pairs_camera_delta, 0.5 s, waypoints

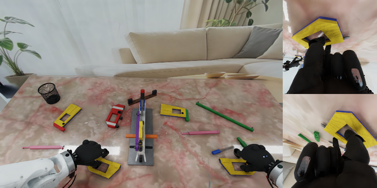R 429 291 659, -32 63 70, -2 74 -67, 27, tips -1 -136 190, 9 -165 185, -26 -133 97, -14 -131 88, 7 -125 77. L -168 285 660, 33 71 62, 32 -70 63, 18, tips -38 136 190, -32 148 183, -41 124 94, -31 126 85, -12 122 85. Camera 689, 1 -68 -73

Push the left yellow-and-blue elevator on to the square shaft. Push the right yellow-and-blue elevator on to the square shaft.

R: position x=-1 y=+4 z=+6 rotation rx=+0.2 ry=+0.1 rz=+0.1 grip=-27 thumb thumb_x=+8 thumb_y=-9 thumb_z=-6 index index_x=+5 index_y=+11 index_z=-7 ring ring_x=+0 ring_y=+0 ring_z=+0 | L: position x=+2 y=-5 z=-6 rotation rx=-0.2 ry=+0.1 rz=+0.0 grip=-18 thumb thumb_x=+3 thumb_y=+2 thumb_z=-1 index index_x=+1 index_y=-3 index_z=-2 ring ring_x=+0 ring_y=+0 ring_z=+0
